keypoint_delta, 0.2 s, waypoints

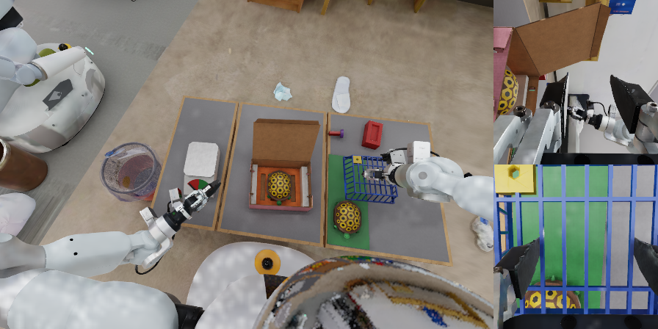R 455 804 267, 4 94 33, 100 0 -10, 75. L -107 731 214, 74 0 67, 0 -100 0, 37. Camera 1183, -1 93 36, 100 1 0

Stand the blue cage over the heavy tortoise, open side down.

R463490491509500499488501502 L500500500501504500500495500
